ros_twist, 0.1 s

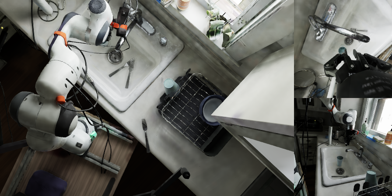R 546 45 367, 0 0 -100, -95 -30 0, 31. Camera 274 -294 1629, 3 2 -100, 42 -91 0

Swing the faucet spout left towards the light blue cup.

twist: {linear: {x: 0.000, y: -0.227, z: -0.044}, angular: {x: 0.00, y: 0.01, z: -0.68}}
gripper: {position: 0.031}
